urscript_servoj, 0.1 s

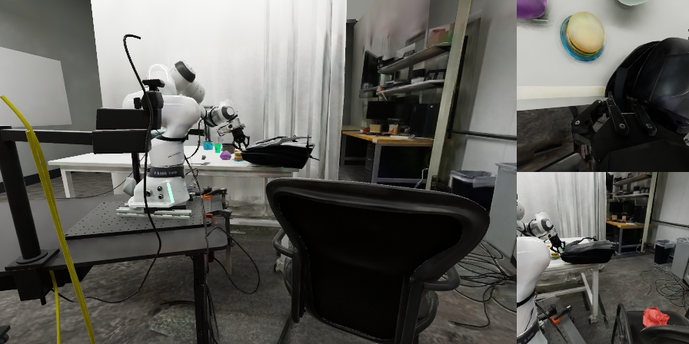R joints 100 55 -48 -86 23 131 156, 383 630 90, 34 -7 -94, 92 -19 35, 27. Camera 159 -926 330, 19 95 -24, 98 -20 0
servoj([1.7495, 0.9607, -0.8313, -1.4937, 0.3967, 2.2799, 2.7272])
rq_move(178)

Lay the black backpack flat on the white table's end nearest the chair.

servoj([1.7462, 0.9652, -0.8373, -1.4882, 0.3965, 2.2727, 2.7251])
rq_move(254)
